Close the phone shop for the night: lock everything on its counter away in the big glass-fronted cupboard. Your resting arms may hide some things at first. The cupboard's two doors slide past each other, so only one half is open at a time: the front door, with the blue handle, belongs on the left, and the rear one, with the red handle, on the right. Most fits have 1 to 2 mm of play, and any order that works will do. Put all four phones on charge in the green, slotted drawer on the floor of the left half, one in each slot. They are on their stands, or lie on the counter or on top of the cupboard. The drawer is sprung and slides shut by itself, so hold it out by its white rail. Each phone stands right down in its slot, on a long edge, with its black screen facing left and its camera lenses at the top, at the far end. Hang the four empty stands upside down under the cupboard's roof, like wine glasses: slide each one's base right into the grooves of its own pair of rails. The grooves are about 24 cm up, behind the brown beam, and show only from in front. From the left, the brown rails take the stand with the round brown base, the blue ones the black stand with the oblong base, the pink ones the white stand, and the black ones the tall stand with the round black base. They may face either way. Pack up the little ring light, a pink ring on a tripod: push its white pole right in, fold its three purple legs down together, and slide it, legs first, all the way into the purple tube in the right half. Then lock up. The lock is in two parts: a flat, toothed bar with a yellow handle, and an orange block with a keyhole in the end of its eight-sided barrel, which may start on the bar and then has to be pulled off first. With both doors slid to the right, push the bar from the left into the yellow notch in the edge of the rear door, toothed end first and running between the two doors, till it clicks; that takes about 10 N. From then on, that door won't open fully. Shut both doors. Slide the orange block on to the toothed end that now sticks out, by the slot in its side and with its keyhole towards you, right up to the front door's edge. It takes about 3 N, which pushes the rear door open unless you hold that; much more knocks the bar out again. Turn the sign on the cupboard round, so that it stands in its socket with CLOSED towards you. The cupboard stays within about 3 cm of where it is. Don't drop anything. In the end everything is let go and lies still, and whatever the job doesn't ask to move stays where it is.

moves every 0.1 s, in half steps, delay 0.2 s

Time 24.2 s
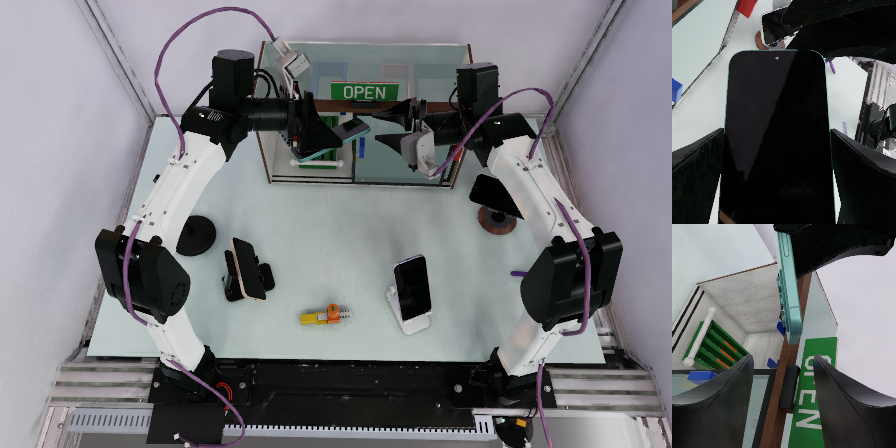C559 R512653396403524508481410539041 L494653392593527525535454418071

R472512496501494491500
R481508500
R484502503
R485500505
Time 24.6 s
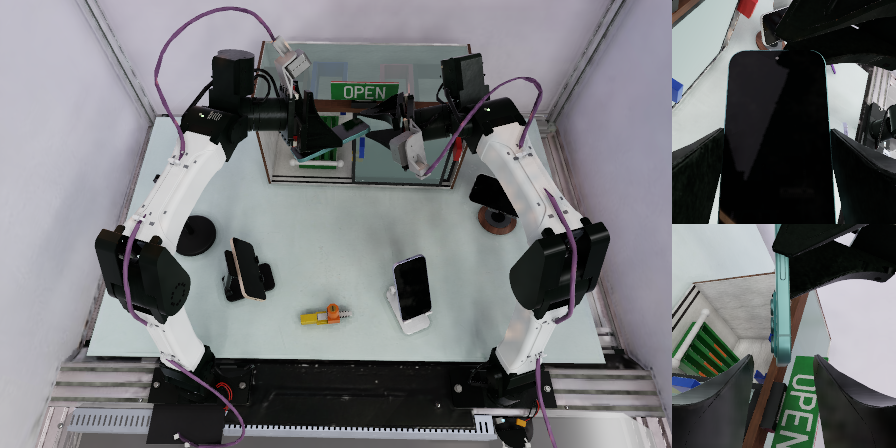C559 R507653396404529504474409534041 L494653392593527525535454418071

R481500506
R477500507
R478502509
R478506511
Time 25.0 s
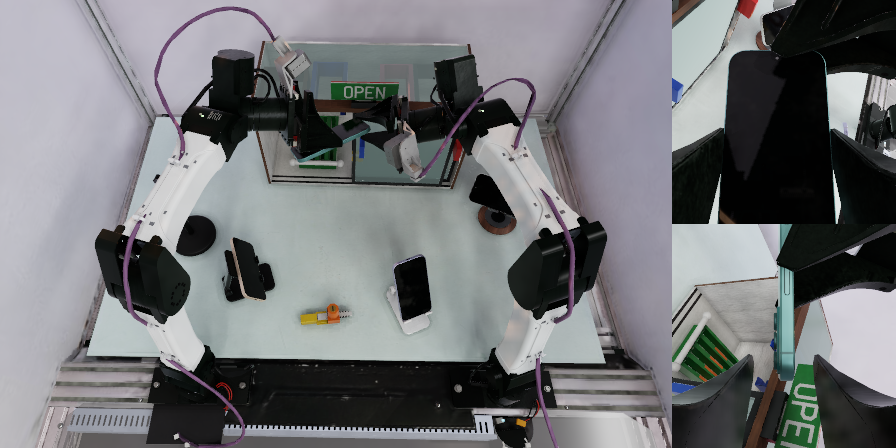C559 R505653395405530503473409533041 L494653392593527525535454418071

R483508514
R489508512
R493510513
R497510509
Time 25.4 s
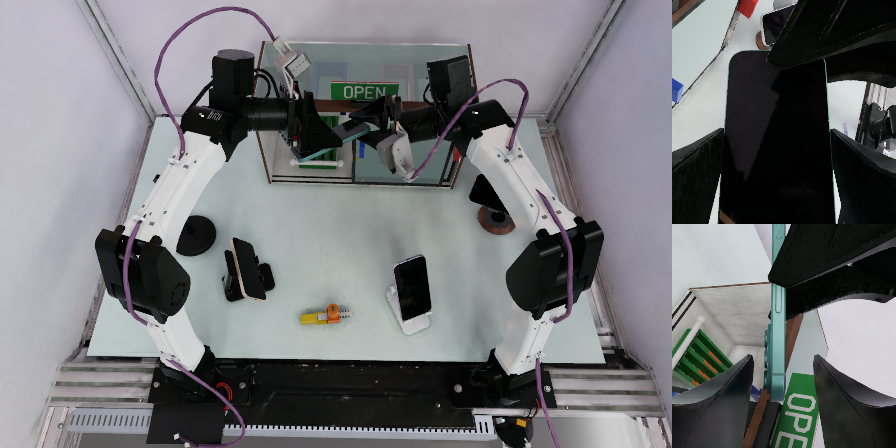C559 R502653395404529503473409531041 L494653392593527525535454418071

R497510509
R496508508496502501460
R498508507496502501460
R497506505498502501474
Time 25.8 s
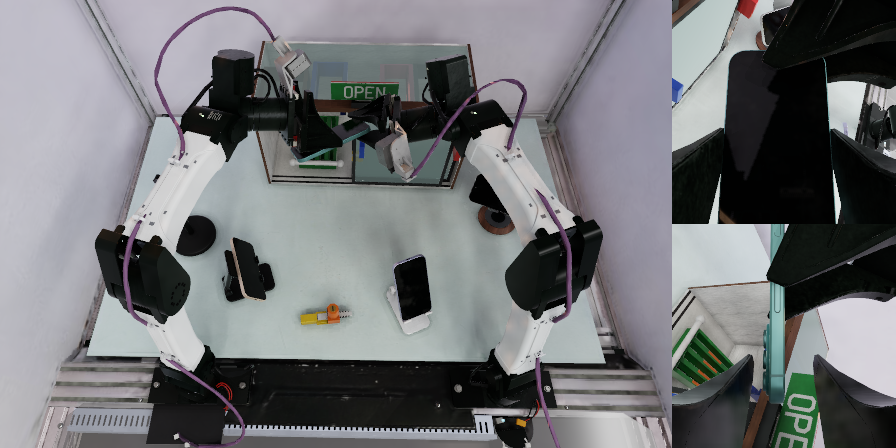C559 R502653396404529504473409532034 L494653392593527525535454418071

R499500503500500500489
R498498501502500499489
R498498501502500499489 L501498496
hold
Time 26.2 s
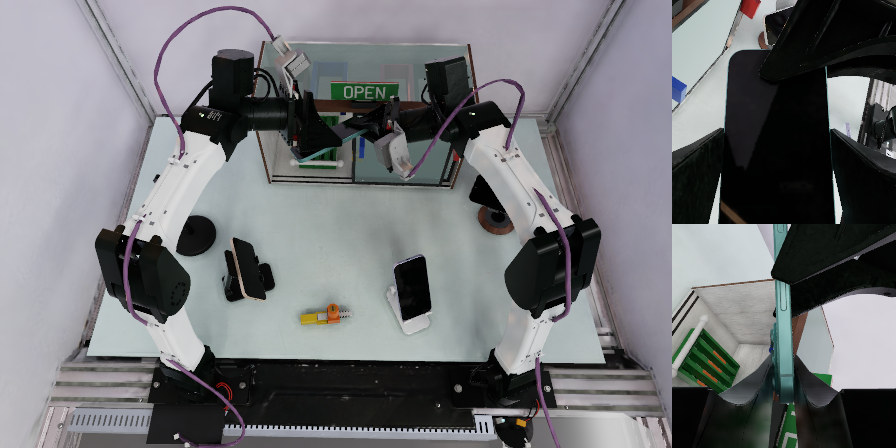C559 R501654397405529504474410534012 L494653392593527525535455418071

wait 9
L501498497499500498516
L501498497499500498516
L501498497499500498515
R503490497 L497502499
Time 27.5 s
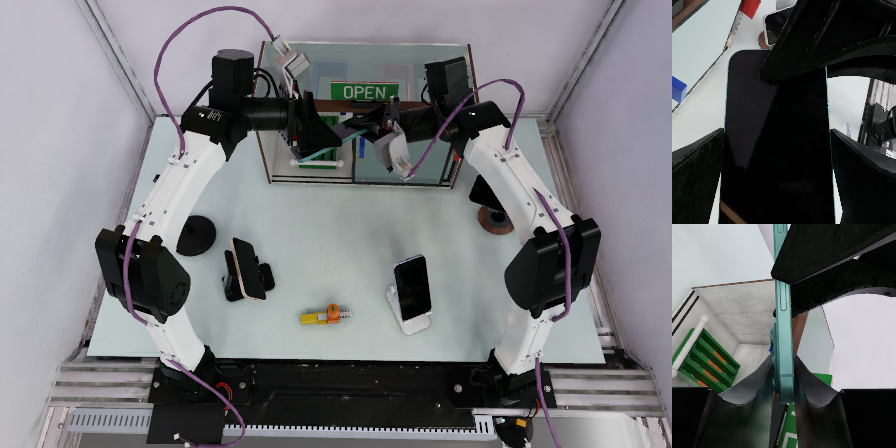C559 R501655397405530505473410534012 L494653392593527525535454418077

R508484498
R508486498
R507486496
R505486494 L499504498
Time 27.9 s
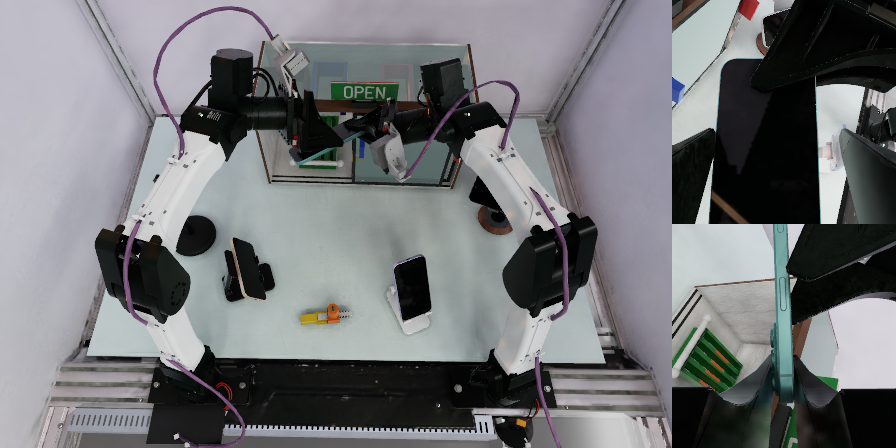C559 R500656397405531504472410534012 L494653392593526525535453419085

R503486495 L497504499
R503486495 L483500486498504501500
R503486495 L469496476496506501500
R503486495 L453486464498508501500
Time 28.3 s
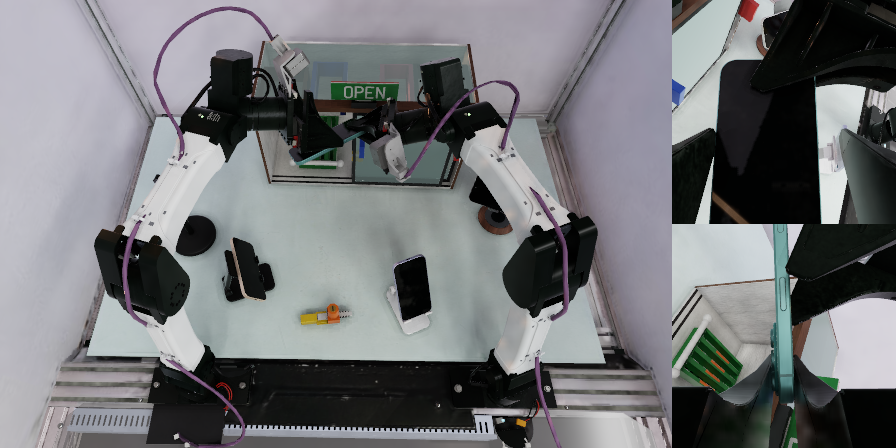C559 R500656397405531504472410534012 L494653392593525525535454418085

R503490497 L439478458498506501500
R513512494482500497490 L426498477501496510500
R520534490462500493490 L422524499502484520500
R516550491449500491490 L442552503513478536460
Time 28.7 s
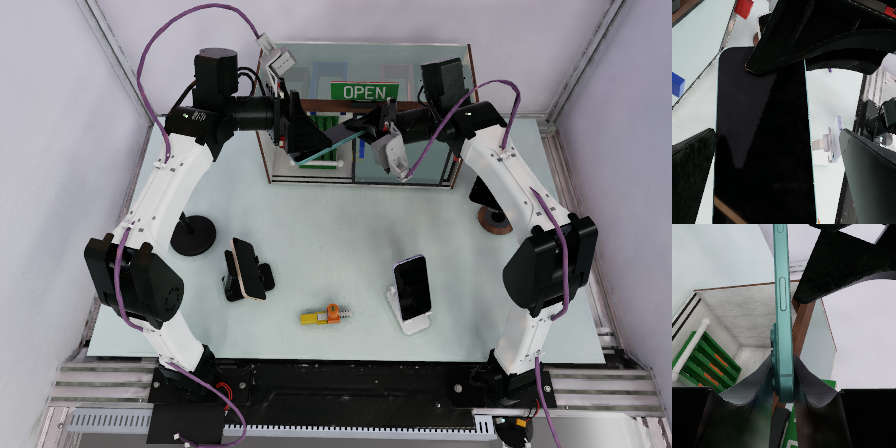C559 R500656396405530503473410534012 L488649389594524525533456417086

R508574498438498490490 L464568499524476549460
R489614505436500482490 L480570483539476563466
R478636511437502478490 L488558476551478570492
R456620493450498480490 L482552470557478576495
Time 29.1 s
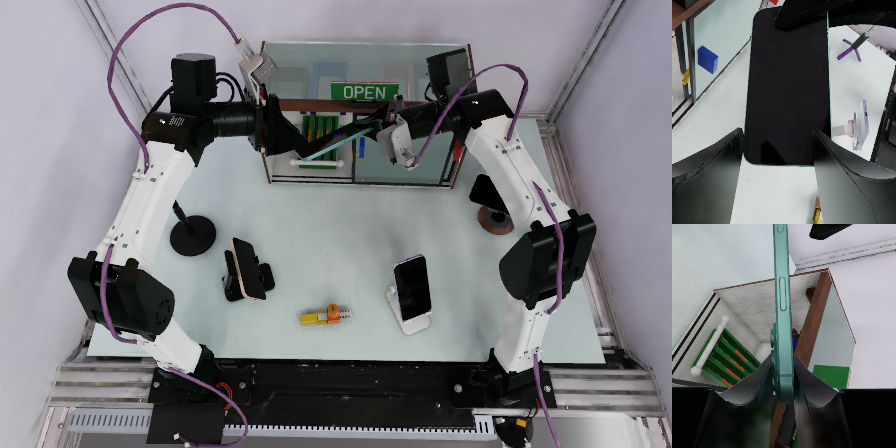C559 R504657397406534501470417547012 L479651387588532535545468416046

R440598477464492486490 L466552473558476578500
R444560469476492491490 L447552479556474579500
R461536475484492495490 L436550482554474579500
R484530490486498496490 L429540482552476578500
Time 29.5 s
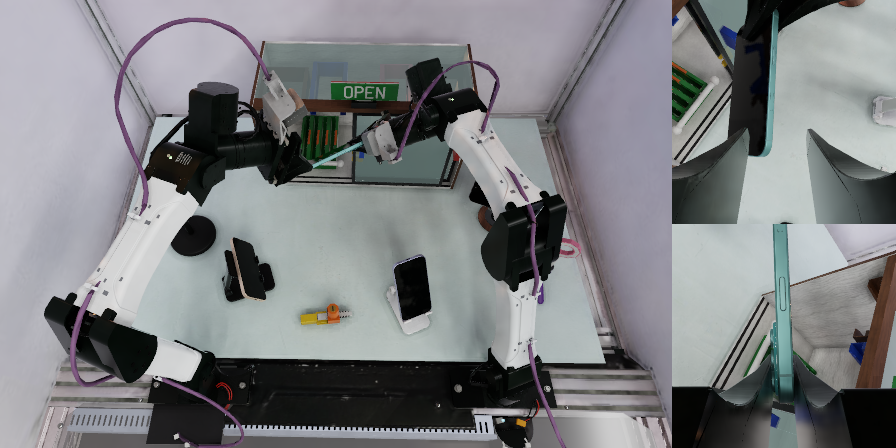C559 R499672398409540493464430562012 L481655378575544550553507415040

R496530499488500495490 L427532481551478576500
R496532501488502495490 L433518486548480565500
R496532501488502495490 L440510489545482555500
R496528501489502497490 L461516514533484544500
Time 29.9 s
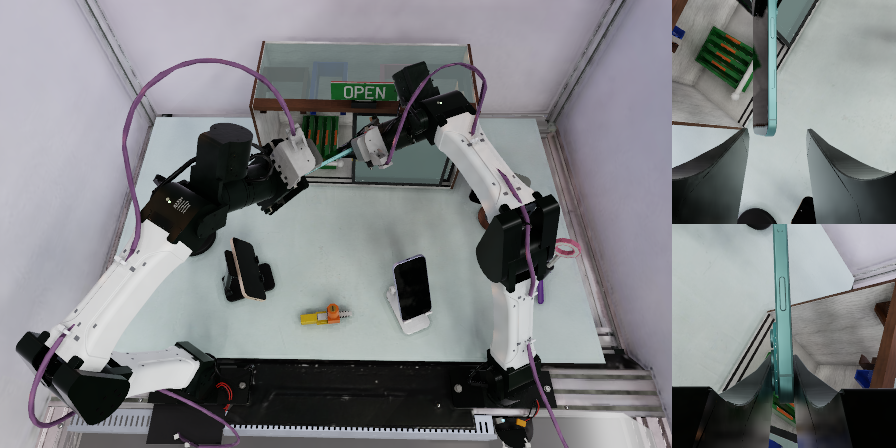C559 R495672396409541489462431562012 L475659369558549566549544425040

R497522499493500498490 L481526533524486536500
R499514498 L497544549510488526500
R499508496 L504560553498490521500
R499506496 L505550542495492516500
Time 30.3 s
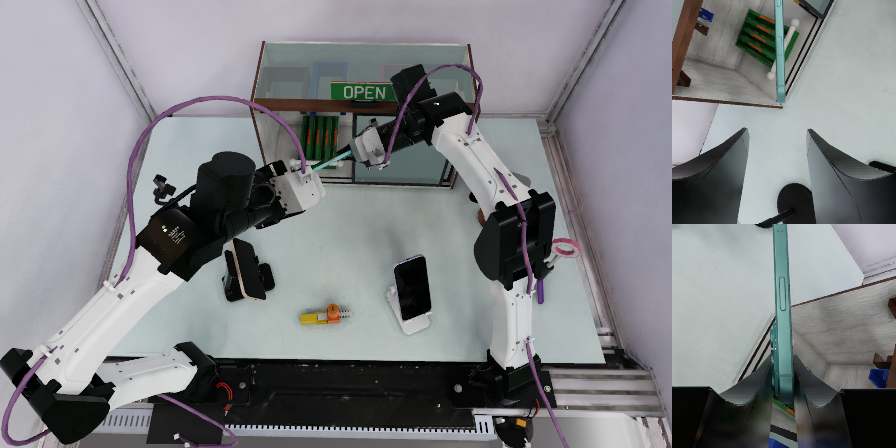C559 R495675396410541488462434565012 L471660367548547574542563434040

R499506496 L500534534498492513500
R501506497 L497518524501494510500
R501504497 L496514520502494508500
L493514519500494508500
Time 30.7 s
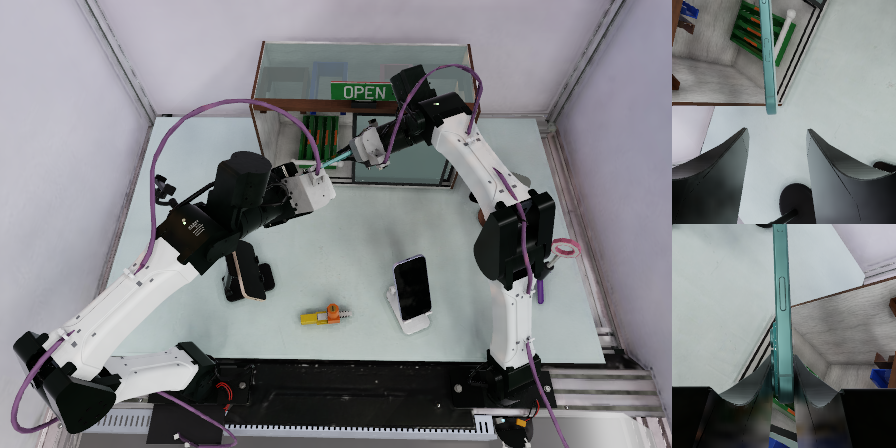C559 R495675396410541488461434565012 L472665370545551574539563433040

L493516519500492508500
L493514517499492509500
L494512514500494506500
R498496501 L494506508
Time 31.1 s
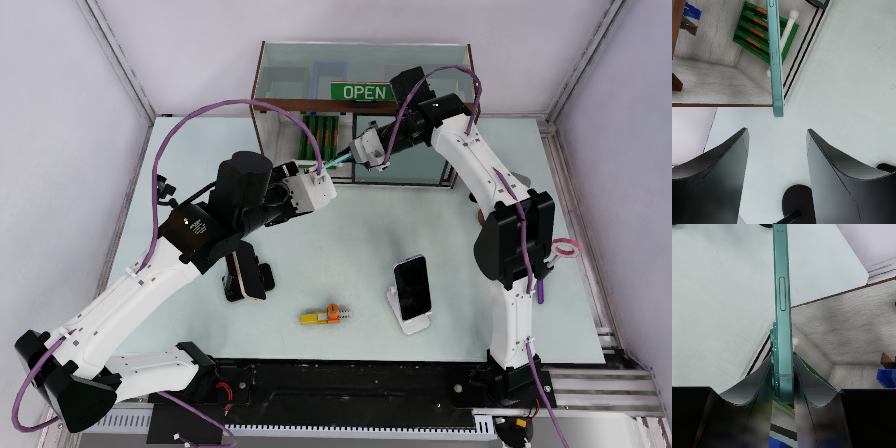C559 R495676396410542488461435566012 L472666371544550574538564434040

L497498503
hold
hold
hold
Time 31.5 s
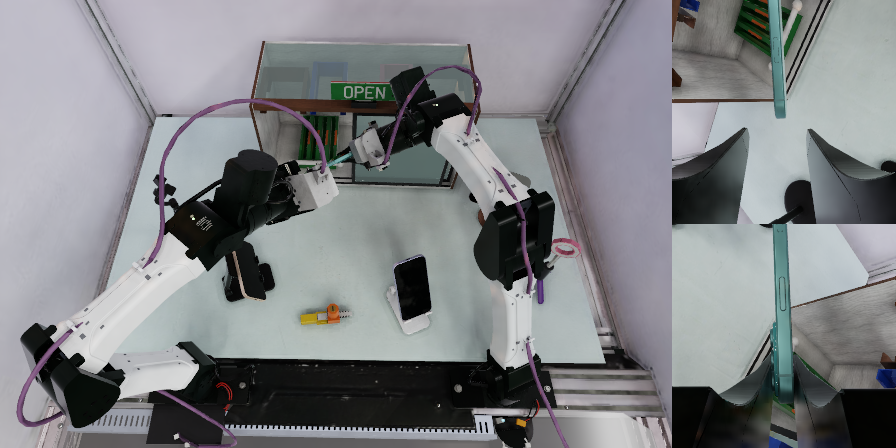C559 R495676396410542488461435566012 L472667373541552575538565434040

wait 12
L506502505500494500500
L511506509501490497500
L516512516501488497500
L518518524499490498500
L519526528498492501500
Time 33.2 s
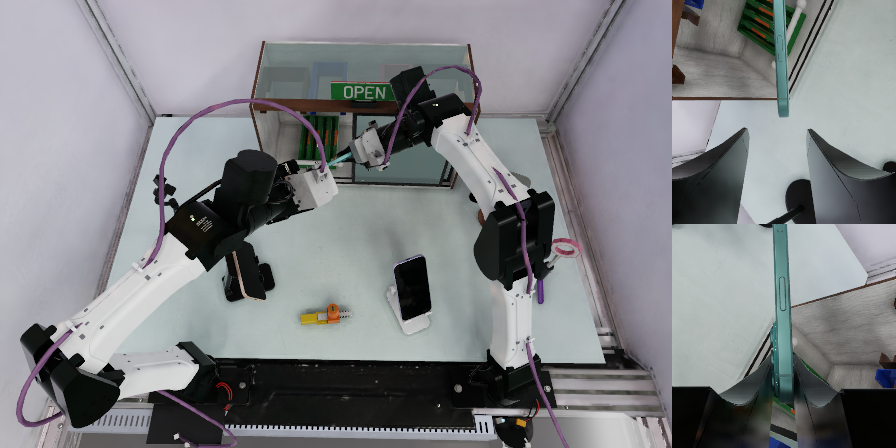C559 R495676396410542488461435565012 L471667373540550577540566436040

L518526530498494501500
L515522529
L514520525
L512518524
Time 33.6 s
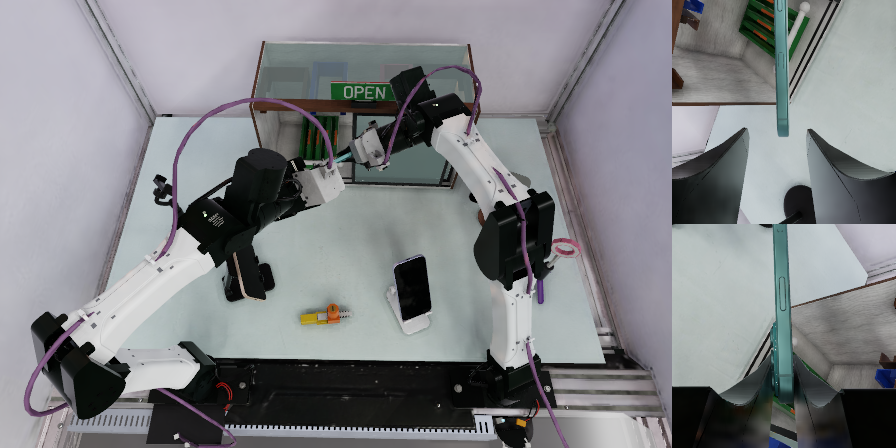C559 R495676396410542488461435565012 L474669377538550578541566437040

L513520521
L511520522
L511520522
L508518518
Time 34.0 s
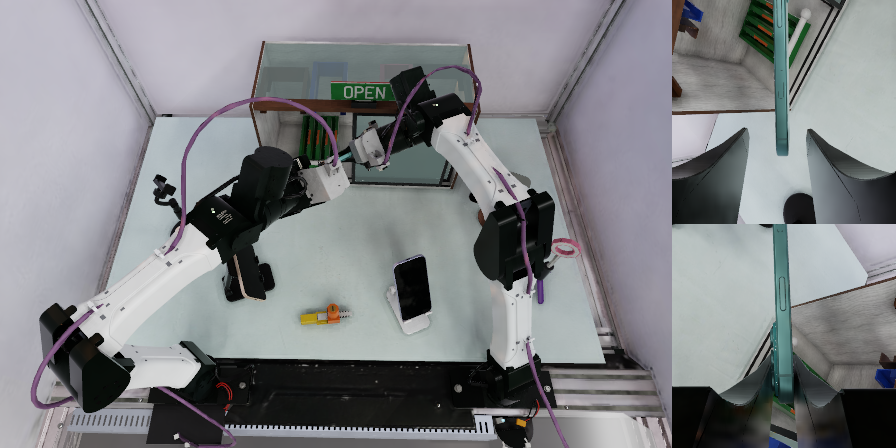C559 R495676396410542488461435565012 L476670379539549578541566437040

L504516513
L503512510
L500512508
L500512508
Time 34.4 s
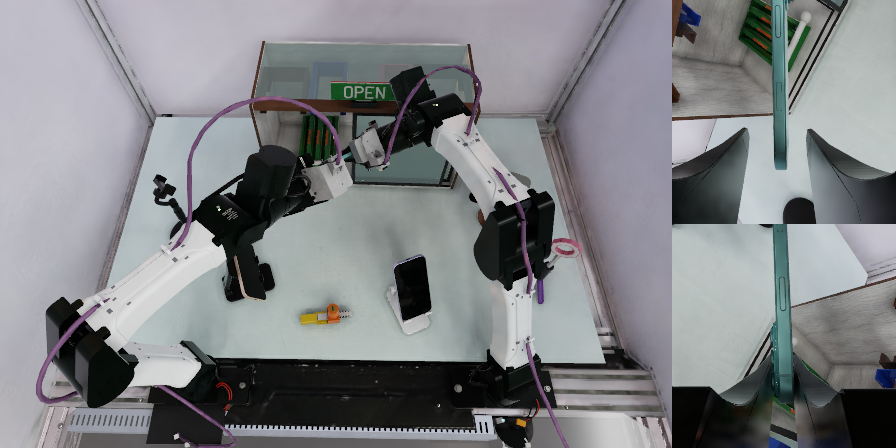C559 R495676396410542488461435565012 L477671380539549578541566438040

L500514508496498501460
L500512506496498501460
L501508504498498501475
R501500496 L501502502498498501491
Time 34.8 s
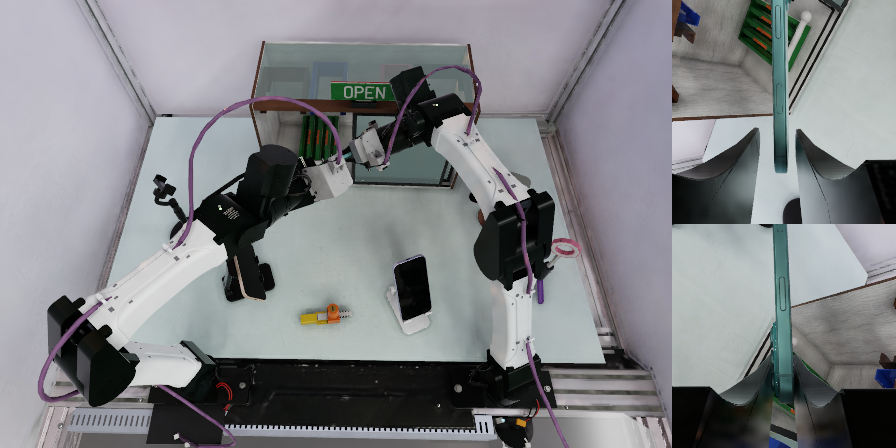C559 R495676396410541488461434565012 L477672381538550578542566437017

R503500495 L501502502498498501491
R501500496 L501502502498498501491
R501500496
R501500496
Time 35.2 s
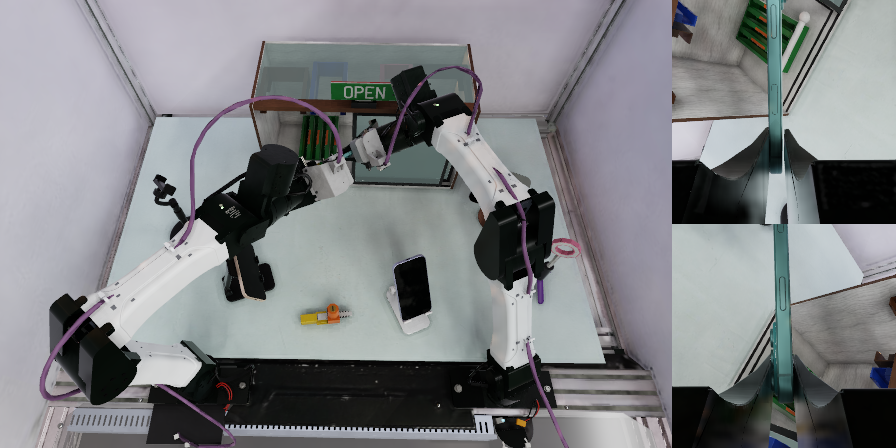C559 R495676397410541489461433564012 L477672381538550578542566437009

R500500494
R500500494
R498500494 L495502497
R498500494 L495502497
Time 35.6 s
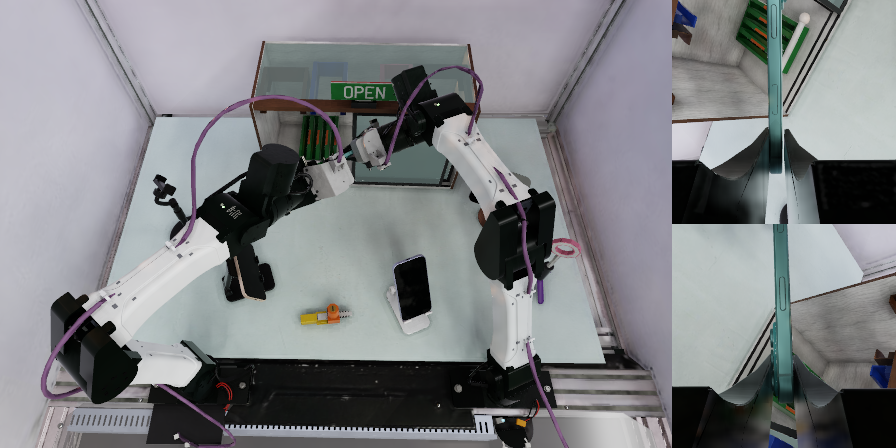C559 R496676397410542489462433564012 L477673382538550578542565437009

R498500494 L495502497
R498500494 L495500497
R498500494 L495500497
R498500494 L495500497
R499500496
R499500496
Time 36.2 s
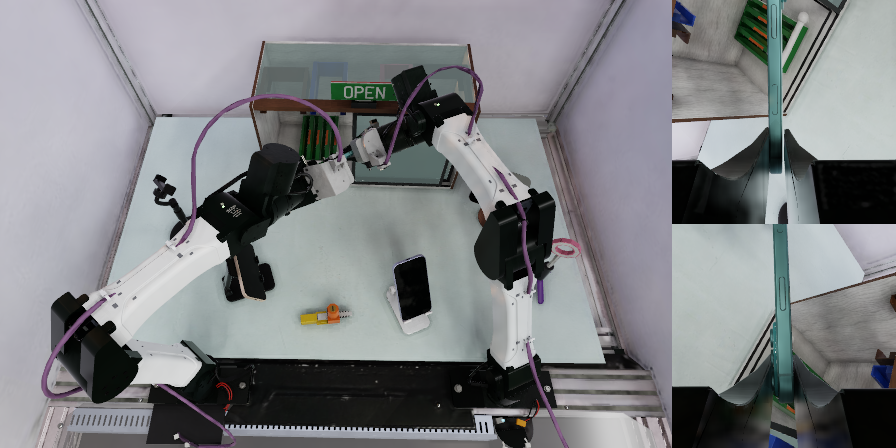C559 R496676397410542489461434564012 L477673382538550578543565437009

R499500496
R499500496
R499500496
R499500496497500499529
R499500496497500499529
R499498498500500500526
R505502509506500498500 L510486505507504496491
R509506516508502498500 L516480510510504491491
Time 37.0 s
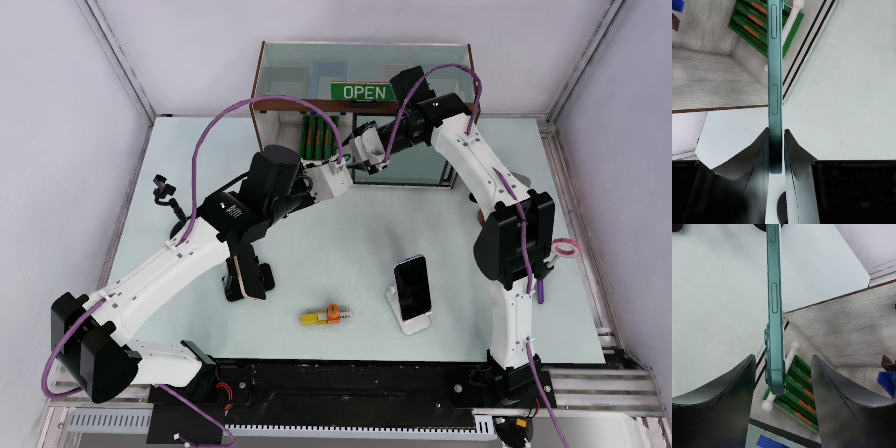C559 R495675395410541486461437567039 L475675380535555576541564435009

R509506516510502497500 L518478511510504491491
R507508515510502499500 L518480509510504491491
R504508513508502498500 L515482508508504491491
R504508513508502498500 L512488505506504494491
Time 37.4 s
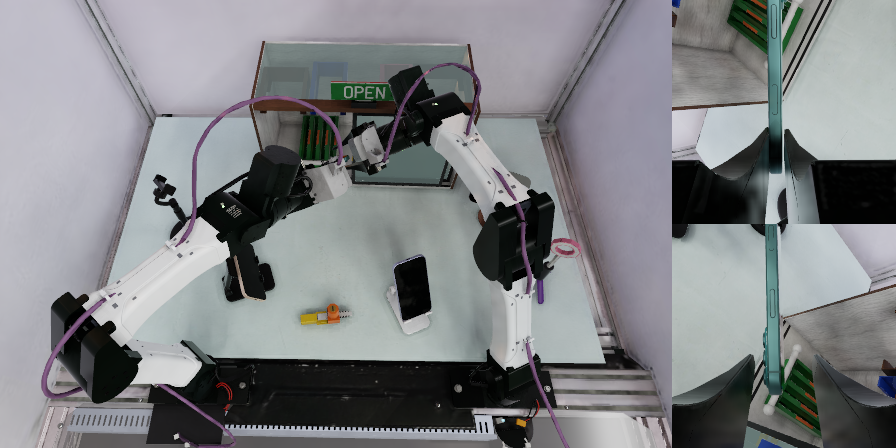C559 R494675394410540486461437567040 L475675381534554577541565436009

R520504504501500497500 L509492501503504495491
R536498495497498497500 L506496498
R555488493 L503498497
R563476493494498500500
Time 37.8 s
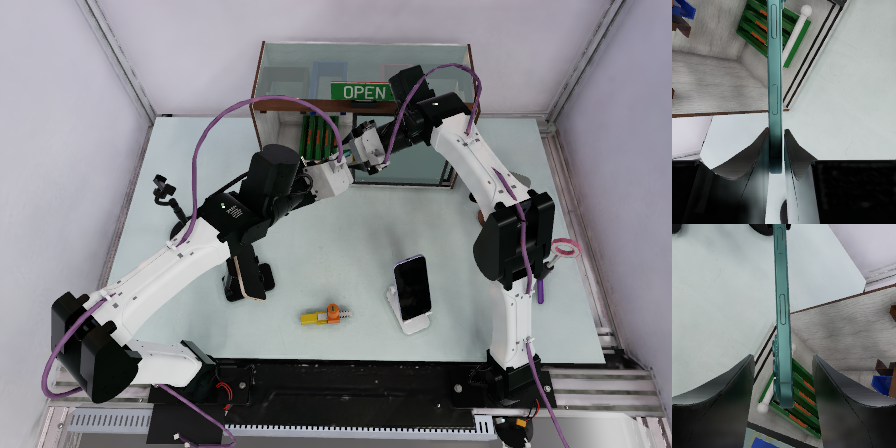C559 R495675395410540486461435565040 L476673382536551578543566438009

R569480499494502494500 L472502490488480489491
R574496502491506486500 L442506483476462478491
R556512493496512474500 L417518482466442471491
R541526483505518463500 L396526482461428470491
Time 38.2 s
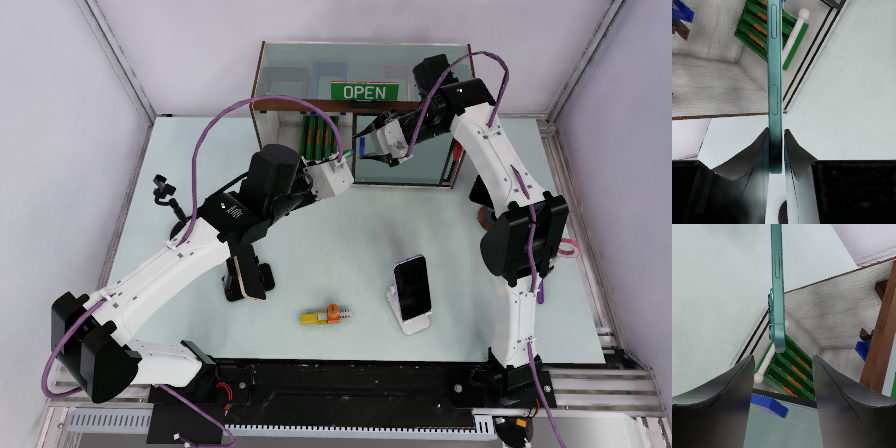C559 R506668397410542491462432563040 L476674382537551578545564437009

R504566478515522447505 L395514487465418467491
R473582475526522437500 L401500491468412466491
R447592498542526439500 L424484511475412462491
R438604530550534440500 L444484530479412459491
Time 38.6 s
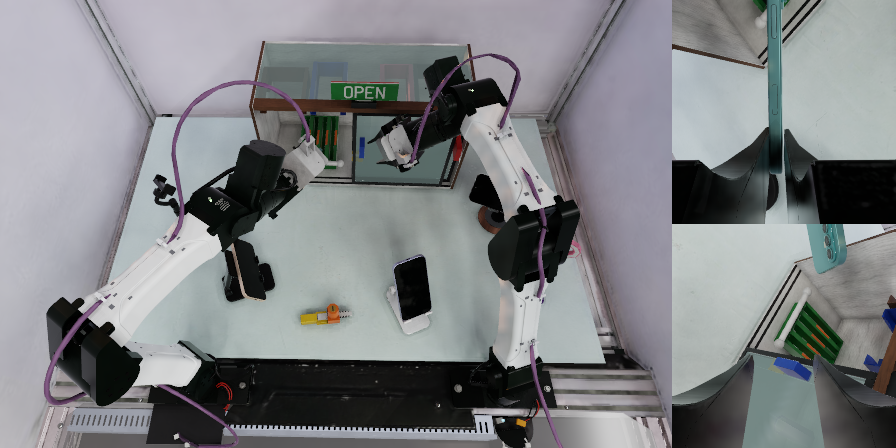C559 R511674394418557497454438564042 L464678380521560577570546445009

R446618561555546449500 L489504558479424454491
R450614581560554456500 L521520575480434450491
R454584581566560471500 L547538590482446449491
R454554580572562482500 L560546598484456450491
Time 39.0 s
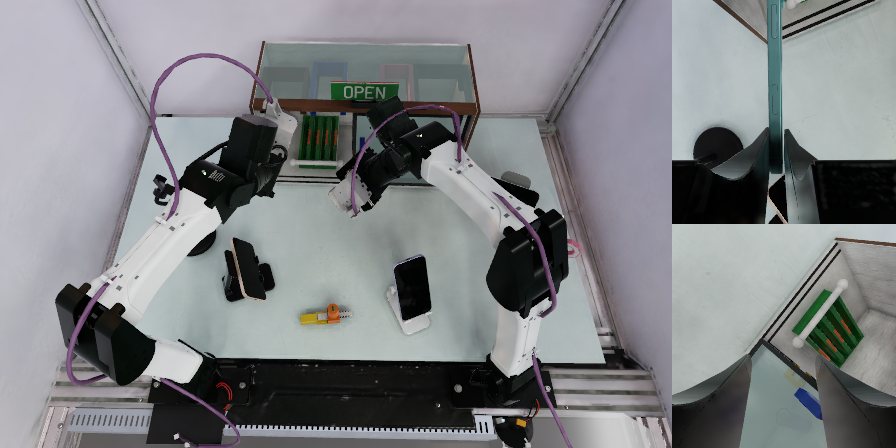C559 R500692390439578514439443555044 L459676388507564577593524472009

R458536574572566494500 L551562583485464465491
R462526566573568504500 L541570569485472478491
R474516556572572515500 L523544539490480488491
R483506545572574523500 L508514520496486493491
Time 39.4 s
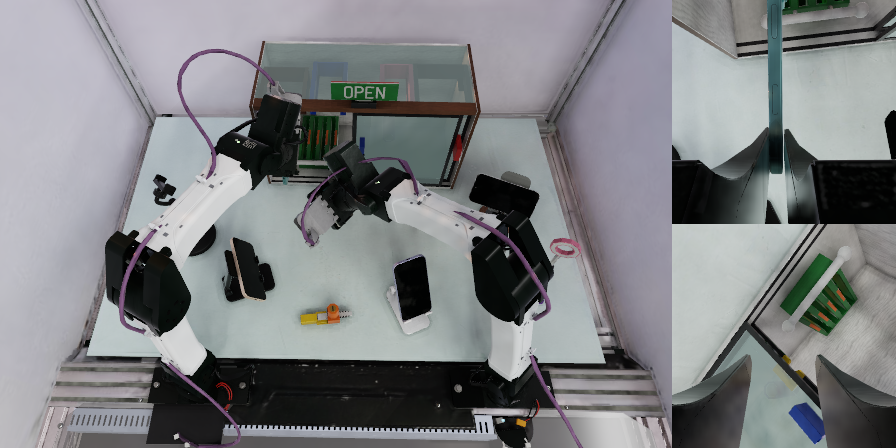C559 R492703395455575548442435548044 L467686402505570571599505489009

R496498535569576533500 L501486510502490493491
R504494526569576539500 L500474508505492494491
R514496523565574547500 L498474507503494497491
R521498521562572552500 L498474507503494497491
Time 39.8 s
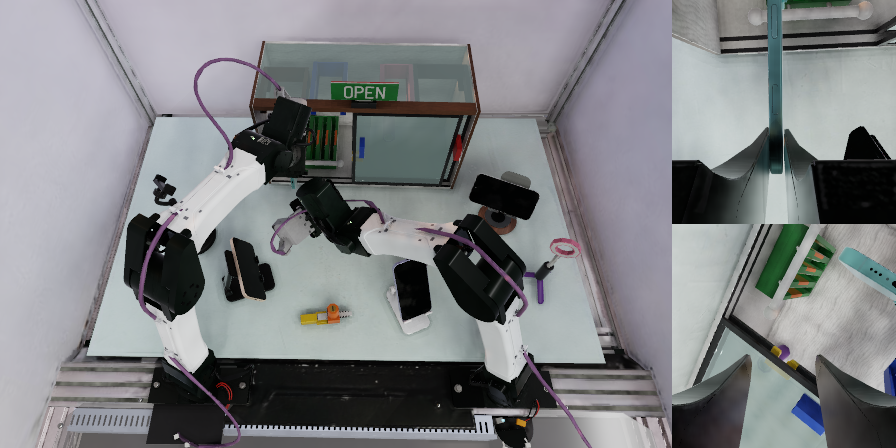C559 R487707399469555578457419540044 L470693404503574568600502493009

R535516533554568552500 L497480503501494497491
R549532541545564551500 L492498496
R544546562535550544500 L489510491495496504491
R533546578528536537500 L489512491495498504491
